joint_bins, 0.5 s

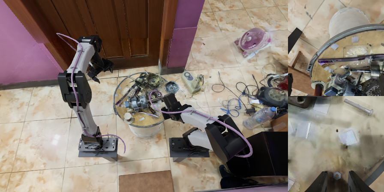R joints 32 66 17 -15 6 11, 199 -143 27, 42 15 -89, 34 -94 0, 21. L joints -2 112 103 -85 7 -48, 352 217 170, -8 -12 -99, 73 -69 3, 89. Camera -181 -27 968, 45 2 -89, 0 -100 -2

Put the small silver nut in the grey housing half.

127 127 129 124 128 130 14 128 128 128 128 128 128 255
